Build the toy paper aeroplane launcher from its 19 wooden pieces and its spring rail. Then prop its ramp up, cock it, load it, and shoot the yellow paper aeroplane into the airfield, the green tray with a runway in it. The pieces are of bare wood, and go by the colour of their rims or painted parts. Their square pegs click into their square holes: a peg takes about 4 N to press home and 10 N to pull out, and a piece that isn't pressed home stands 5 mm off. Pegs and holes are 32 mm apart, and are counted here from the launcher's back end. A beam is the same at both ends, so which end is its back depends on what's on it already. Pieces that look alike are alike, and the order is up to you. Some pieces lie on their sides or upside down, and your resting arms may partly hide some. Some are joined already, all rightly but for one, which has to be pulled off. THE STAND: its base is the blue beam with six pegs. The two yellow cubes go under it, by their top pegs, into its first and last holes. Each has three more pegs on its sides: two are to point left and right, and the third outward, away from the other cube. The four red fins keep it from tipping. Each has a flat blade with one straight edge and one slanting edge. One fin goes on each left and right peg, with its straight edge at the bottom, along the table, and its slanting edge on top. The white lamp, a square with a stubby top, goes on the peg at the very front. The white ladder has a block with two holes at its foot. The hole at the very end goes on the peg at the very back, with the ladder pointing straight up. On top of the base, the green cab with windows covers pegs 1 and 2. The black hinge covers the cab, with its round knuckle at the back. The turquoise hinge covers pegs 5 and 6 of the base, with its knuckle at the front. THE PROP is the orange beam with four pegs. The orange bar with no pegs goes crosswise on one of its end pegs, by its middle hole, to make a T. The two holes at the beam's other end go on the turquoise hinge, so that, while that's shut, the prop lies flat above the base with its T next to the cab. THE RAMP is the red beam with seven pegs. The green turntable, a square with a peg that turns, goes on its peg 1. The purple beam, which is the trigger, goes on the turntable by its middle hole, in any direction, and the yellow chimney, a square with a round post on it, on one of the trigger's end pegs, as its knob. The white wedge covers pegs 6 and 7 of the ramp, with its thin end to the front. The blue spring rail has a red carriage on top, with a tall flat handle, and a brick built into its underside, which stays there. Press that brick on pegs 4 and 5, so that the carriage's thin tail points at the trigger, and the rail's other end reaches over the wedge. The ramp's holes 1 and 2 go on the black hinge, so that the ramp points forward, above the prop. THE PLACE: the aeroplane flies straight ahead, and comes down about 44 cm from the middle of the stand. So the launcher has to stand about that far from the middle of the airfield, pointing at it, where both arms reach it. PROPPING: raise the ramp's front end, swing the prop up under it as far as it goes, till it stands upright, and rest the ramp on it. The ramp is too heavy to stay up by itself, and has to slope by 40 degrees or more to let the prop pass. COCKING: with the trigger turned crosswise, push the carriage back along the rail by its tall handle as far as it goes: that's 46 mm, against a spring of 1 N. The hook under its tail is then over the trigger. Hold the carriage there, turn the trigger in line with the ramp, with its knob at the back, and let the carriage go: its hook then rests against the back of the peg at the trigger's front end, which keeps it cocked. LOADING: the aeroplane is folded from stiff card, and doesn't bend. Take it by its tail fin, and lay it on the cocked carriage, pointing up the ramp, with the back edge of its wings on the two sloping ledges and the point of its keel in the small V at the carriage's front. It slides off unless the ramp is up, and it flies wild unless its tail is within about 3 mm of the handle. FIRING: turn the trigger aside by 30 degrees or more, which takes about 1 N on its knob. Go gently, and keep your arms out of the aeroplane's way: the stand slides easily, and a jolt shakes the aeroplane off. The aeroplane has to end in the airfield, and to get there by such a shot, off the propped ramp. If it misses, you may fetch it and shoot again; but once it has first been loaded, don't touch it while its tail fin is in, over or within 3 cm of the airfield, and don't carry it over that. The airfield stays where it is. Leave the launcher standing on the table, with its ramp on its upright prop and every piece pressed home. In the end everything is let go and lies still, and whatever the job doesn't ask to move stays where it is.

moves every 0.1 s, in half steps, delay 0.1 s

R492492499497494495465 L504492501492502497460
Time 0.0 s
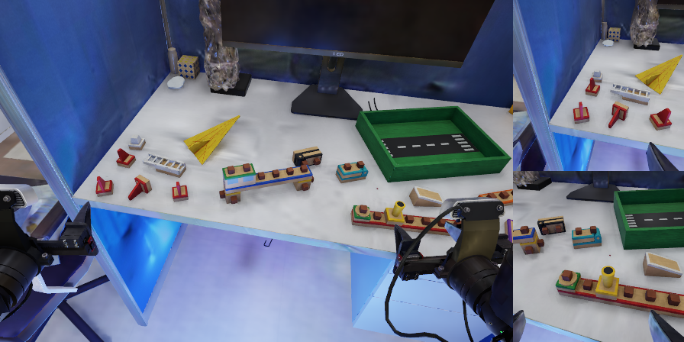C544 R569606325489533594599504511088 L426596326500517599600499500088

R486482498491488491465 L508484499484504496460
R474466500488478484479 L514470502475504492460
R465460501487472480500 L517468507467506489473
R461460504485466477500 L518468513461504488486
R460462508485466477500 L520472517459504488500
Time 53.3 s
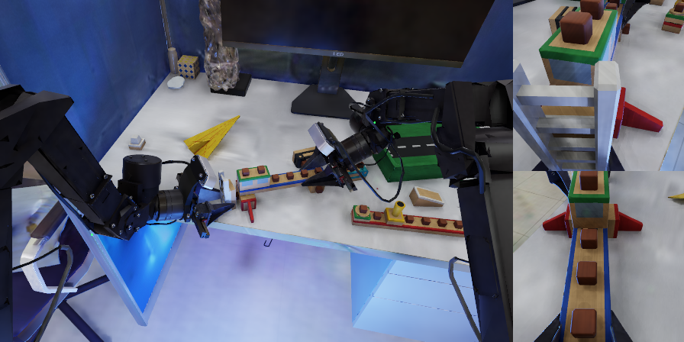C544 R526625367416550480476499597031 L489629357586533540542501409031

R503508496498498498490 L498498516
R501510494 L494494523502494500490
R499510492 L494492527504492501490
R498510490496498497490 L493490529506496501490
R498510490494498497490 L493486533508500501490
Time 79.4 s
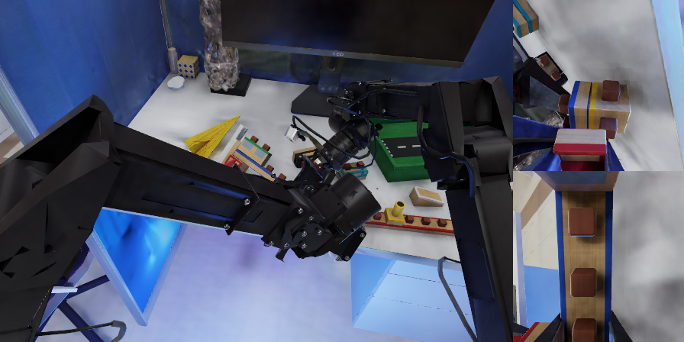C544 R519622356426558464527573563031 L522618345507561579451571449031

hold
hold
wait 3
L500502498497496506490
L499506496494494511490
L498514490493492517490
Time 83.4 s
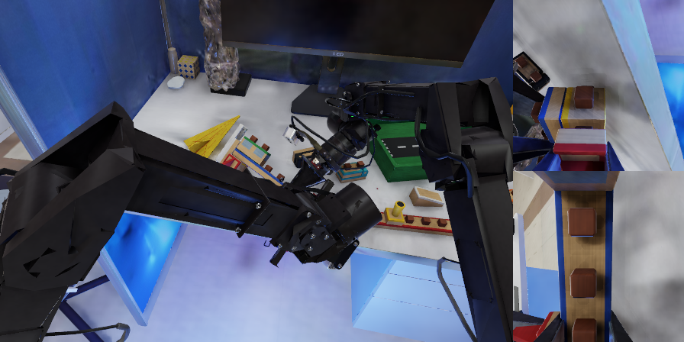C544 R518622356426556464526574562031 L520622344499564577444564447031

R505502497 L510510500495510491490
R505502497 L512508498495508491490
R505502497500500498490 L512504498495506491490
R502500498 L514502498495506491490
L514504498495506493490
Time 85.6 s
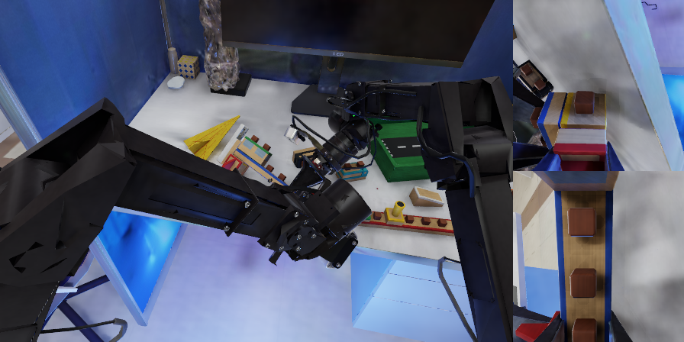C544 R519622356426557464527574562031 L521623345506564576445566449031

R492498476486498500490 L502530500492500499490
R490498470484498500490 L500534498490500498490
R489496468482498499490 L498538498488500498490
R489496468482498499490 L498536498490504502490
R489496468482498499490 L498536498493508505490
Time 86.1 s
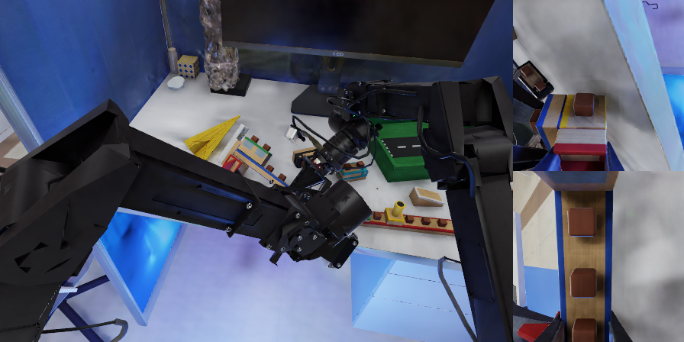C544 R519622356426558464527573562031 L521623345506564576445566449031

R490496474484498500490 L500530498493506503490
R493498481488500500490 L501522496494502501490
R494498485490500500490 L501518496494500501490
R496500489492500501490 L501514496494500501490
R494500487492500501490 L501516496494500501490
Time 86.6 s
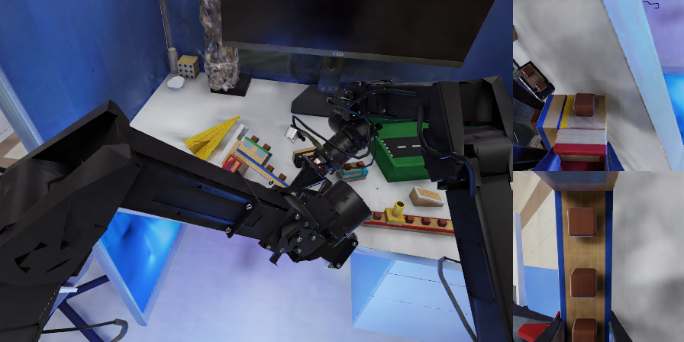C544 R519622356427558464527573562031 L521623346507564577445567450031

R494500487492500501490 L501516496494502501490
R494500487492500501490 L501516496
R494500487492500499490 L501516496
R494500487492500499490 L501516496
R494500487492500499490 L501516496
R494500487492498499490 L501516496
R494500487492498499490 L501516496
R494500487492500501490 L501516496
R494500487492500501490 L499518496494502501490
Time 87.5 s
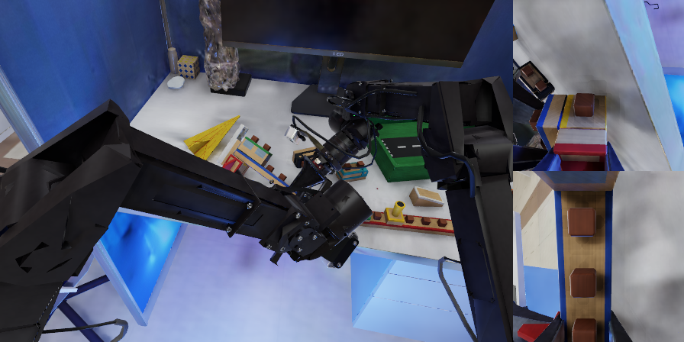C544 R519622356427558464527573563031 L521623346507564577445567449031

R494498487492500501490 L501516496
R494498487492500501490 L501516496
R494500489492500501490 L499516496
R497498495496500501490 L501508494496502501490
R500498502502500502490 L503500494498502502490
L501502494498502502523
L501502496498500502523
L496502499500500502519
L486498502505496507500
L484500502505496509500
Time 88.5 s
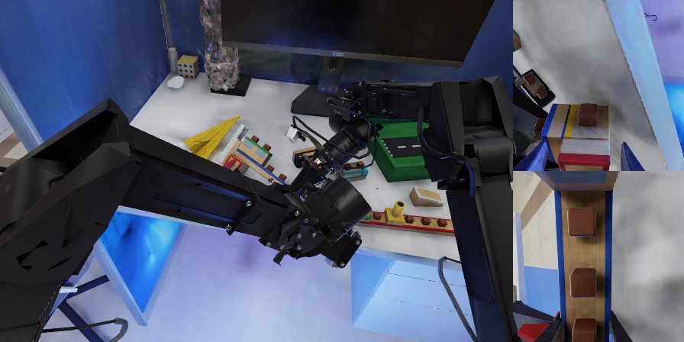C544 R519622356426558464527573562031 L523624345511566574447567448052

L482498501504496511500
L484498502505496509500
L489482482503500509500
L492466460503502509500
L476450458501494504500
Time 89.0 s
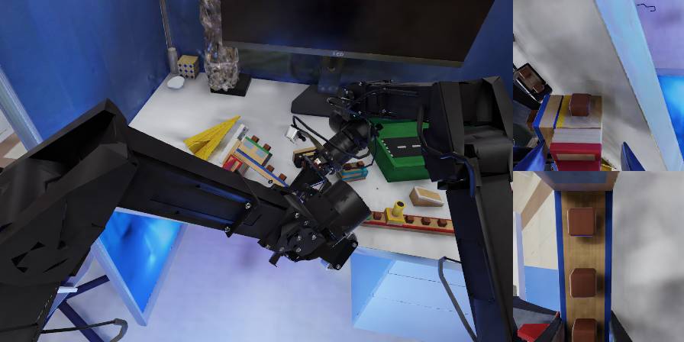C544 R519622356426558464527573562031 L521623344507565576444565449053

L456444471500482500500
L448450482498478500500
L442452495498472498505
L439450503501468496505
L446456506501470496500
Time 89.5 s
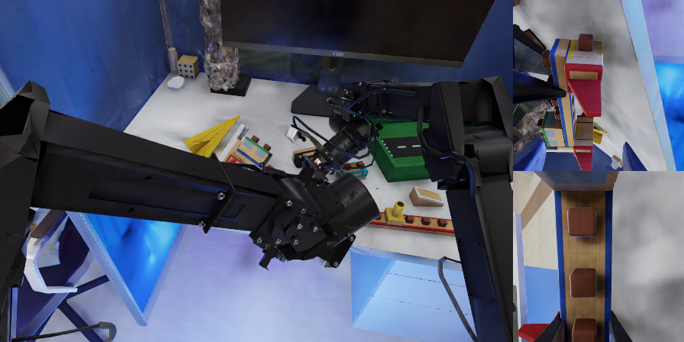C544 R519622356426557464527573562031 L512611338498566575451565442056

L452456523503468494500
L454454537504466490500
L465464533503474492500
L464470539503472492500
L464466547504470490500
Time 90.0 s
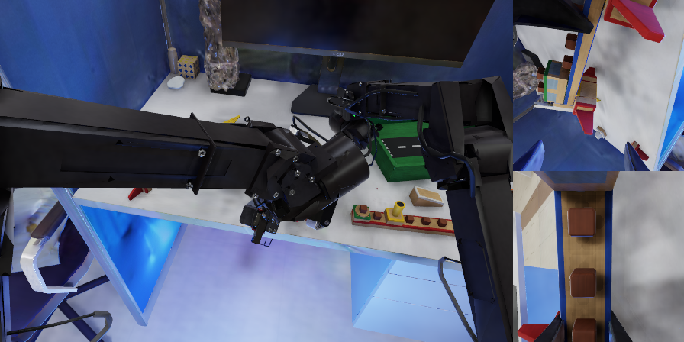C544 R519622356426557464527573562031 L503601344485565574470568433057

L472476534503478492500
L484492514510458463500
L494502501519436432500
L498500500526420413500
L500500500527416407500
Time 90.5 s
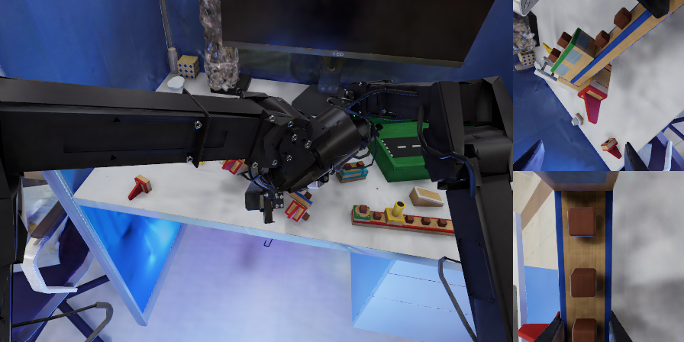C544 R519622356426557464527573562031 L499597350479565573525576439057

L498500500527414405500
L498500500527412405500
L498500502527412405500
L498502502527414405500
L484490524520432434500
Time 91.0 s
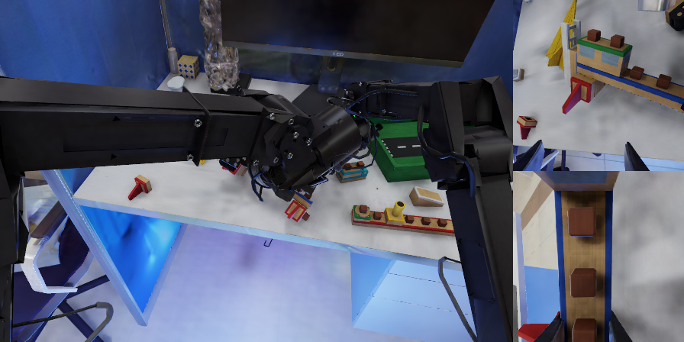C544 R519622356426557464527573562031 L500597350479565573590542489057

L470478548512450463500
L474480540504472484500
R498500502505498495490 L465484541503476492500
R495498503510496489490 L466482547504476490500
R493498503510496487490 L466482547504476490500
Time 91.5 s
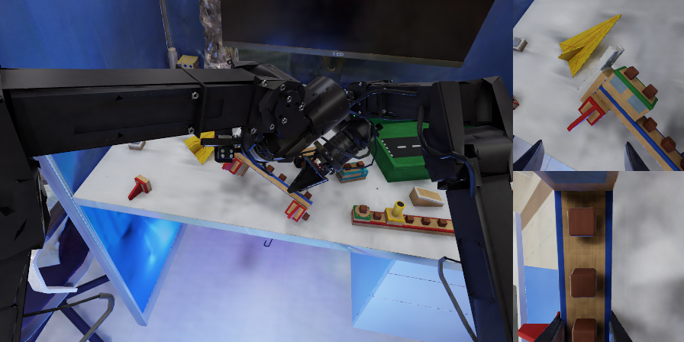C544 R519622356427558464527573563031 L495592359473565571596516523057

R493496505515496484490 L460484548501474492500
R491496507517496482490 L454486552501474492500
R491496509517496482490 L459490542501478492500
R491496509517496484490 L455492544504476490500
R492496511519496483490 L450496547504472490500
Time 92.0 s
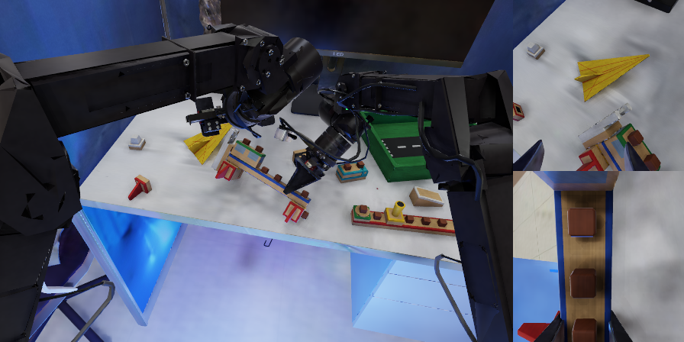C544 R518622356437570468531562572031 L485587372464565567590507542057

R492496511517496484490 L453498541501474492500
R490496511519496485490 L449504539501474492500
R490496511519496485490 L443510542501472492500
R490496513518496487490 L452512535501476494500
R490496513518496489490 L448518532501476494500
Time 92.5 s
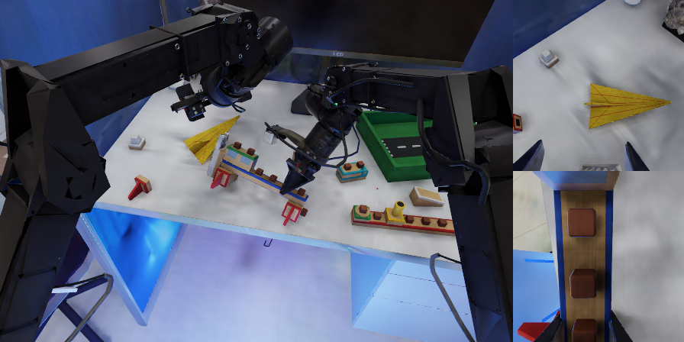C544 R516622356449582474533547582031 L474587383455566560579498561057

R490496513520496489490 L444524534503474492500
R488496512520496489490 L444524534503474494500
R488496512520496491490 L447532530501474494500
R488498512520494491490 L443540528501474496500
R486498514522494491490 L445544526501474496500
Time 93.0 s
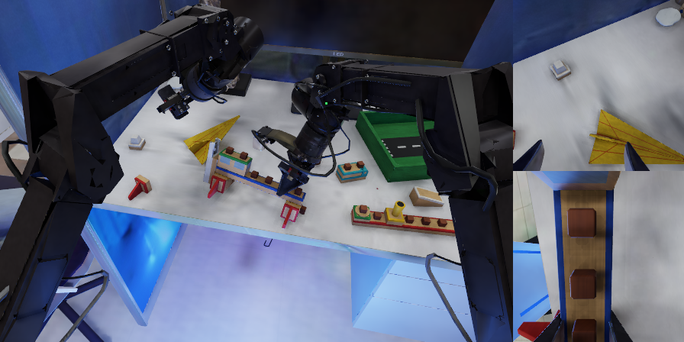C544 R515623356460590481533533588031 L461592392448567552565492576057

R486498514522494491490 L448550524501476496500
R485498516521492493490 L448554520501476496500
R485498516521492493490 L448556522501476496500
R487496516516496498490 L470536514500484498500
R485498516516496498490 L467536507500486498500
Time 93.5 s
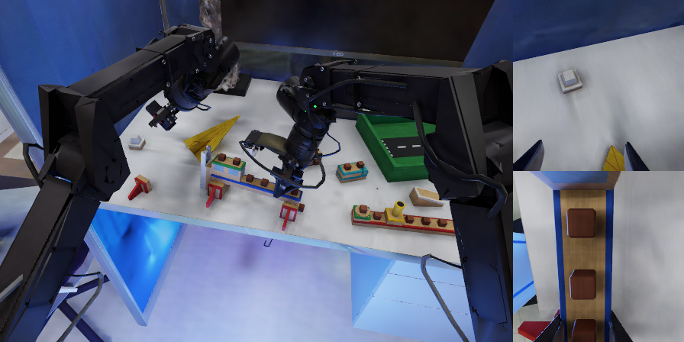C544 R513624357470595490530519594031 L449604398441569542549489587057

R485498516519494497490 L460544508500482498500
R483500516523492495490 L449554514501478496500
R486498514516494500490 L462536508500484498500
R486498514514496504490 L467534503498486500500
R486498514512496504490 L471530504500488500500
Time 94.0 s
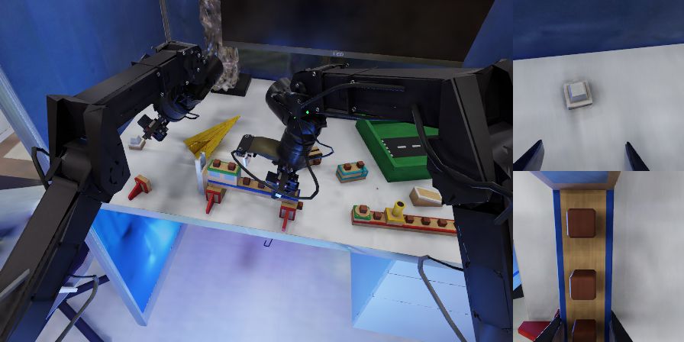C544 R512624357477597499526507596031 L440614400437570535537487592057

R486498514512496504490 L470536499498488500500
R486498514512496504490 L469532501500488500500
R486496514509496505490 L475526502500490500500
R486496512507498507490 L480522501500492500500
R486496512505498507490 L486516500
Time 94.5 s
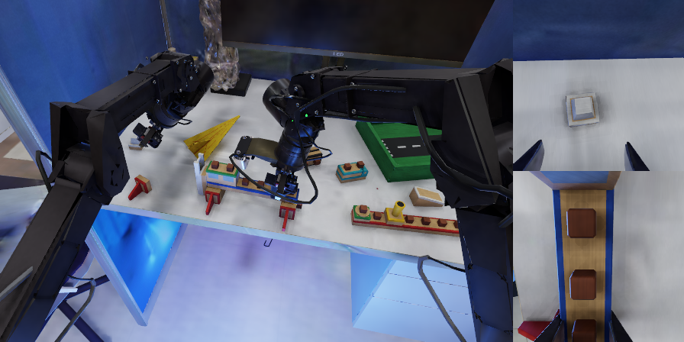C544 R512625357479598503524502597031 L434621401435570530529486595057

R486496512505498507490 L488512500
R486496512505498507490 L486510502500498500500
R488496510505500507490 L487504504
R488496510503500507490 L487502504502496500500
R488496510503500507490 L491500503
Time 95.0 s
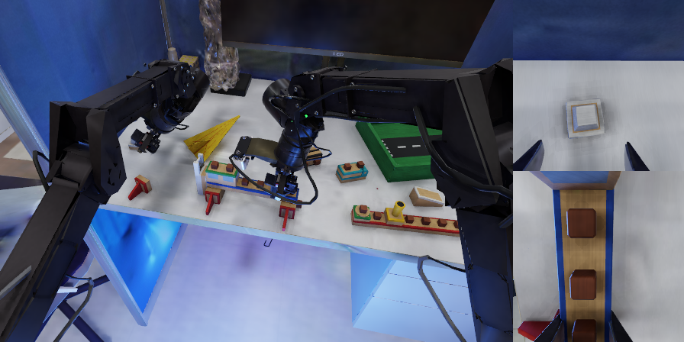C544 R512625358479598503523502597031 L432624402435570529526486595057

R489496508503500507490 L494500499
R491496509503500507490 L495504493
R491496509503500507490 L495502495
R491498509503500507490 L494500497
R491496509503500507490 L496498497
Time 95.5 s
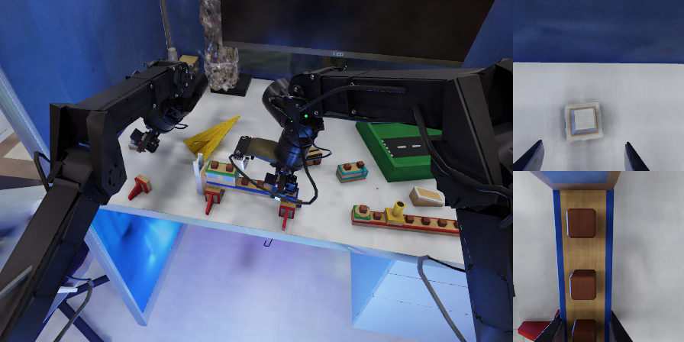C544 R512625358479598504523501597031 L431624402435570528526485595057

R491496509503500505490 L497502495
R491496509503500505490 L496500497
R491496509503500507490
R491498507503500505490 L498496500
R491496507
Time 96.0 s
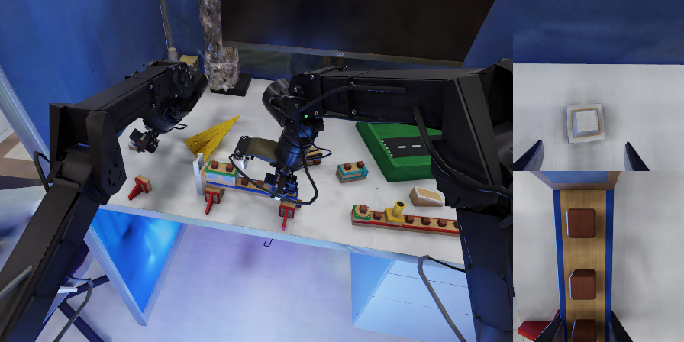C544 R511625358479598504523501597031 L431625402434570528526486596057

R491496507
R491496507
R491498507
R491496507
R491496507
R491496507
R491496505
R493496503
R493498503
R493498503
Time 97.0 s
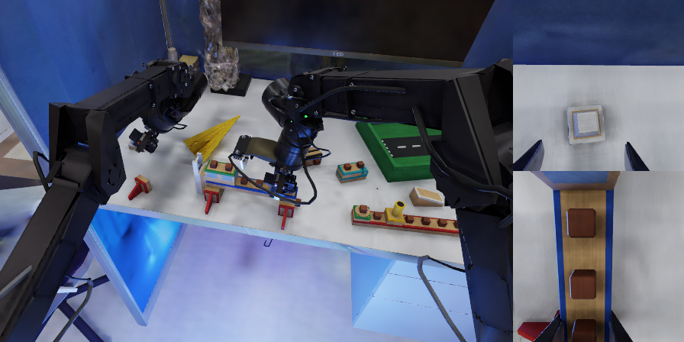C544 R511625359478597505523500597031 L431625402434570528526486596057

R496498501
hold
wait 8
L491510505
L485518508
L480520509
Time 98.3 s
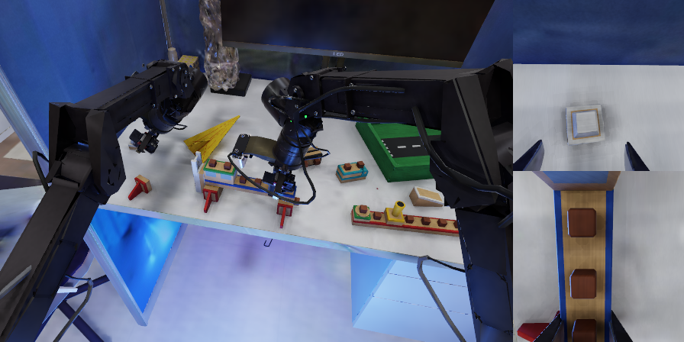C544 R510625359477597506523500597031 L431625402434570528526486596057

L485512508
L487510506
L487512506
L491514505
L489514506
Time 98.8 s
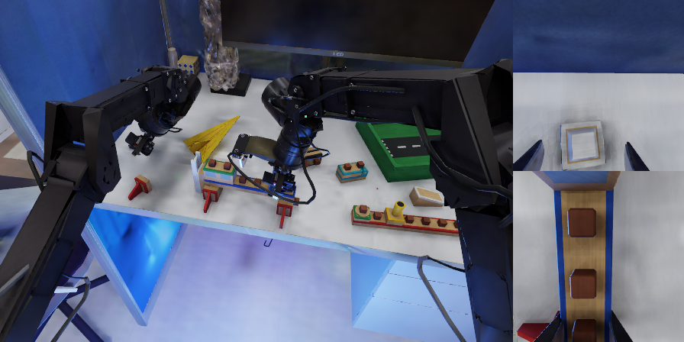C544 R510625359477597506523500597031 L427628403434570528525486596057

L487514504
L489512504
L496510501498500498460
L500506502500500498460
L502506500498500498460
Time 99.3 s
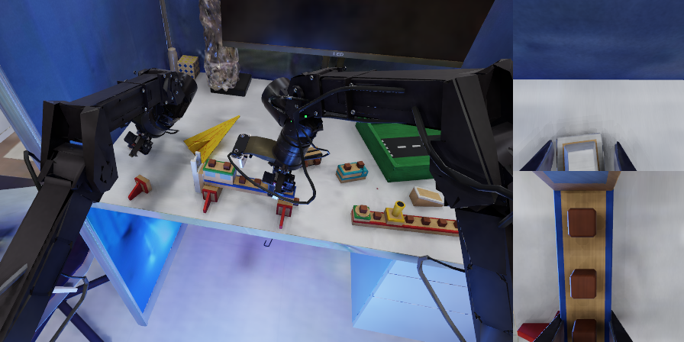C544 R510625359476597505522500597031 L425630404434569528525485596037

L502506500498500498469
L500508498498500498469
L501512496496502499469
L500508500
L500504500
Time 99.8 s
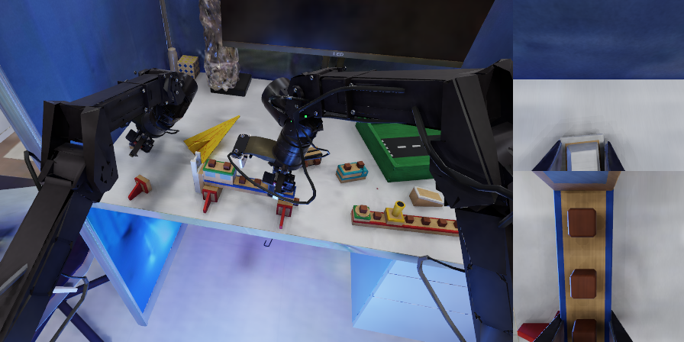C544 R510625359476597505522500597031 L425630404433569528525486596031

L502504500
L502504500
L502504500
L502504500
L502504500
L502504500
L502504500
L502504500
hold
R502500502500500500523
R502500502500500500523
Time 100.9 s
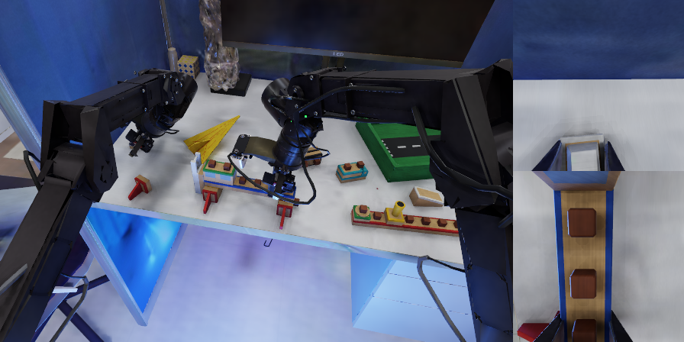C544 R510625359477597505522501597032 L425630404434569528526486596031

R500500500500500500519
hold
hold
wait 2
R504478499 L502476500
R509454497 L502450500
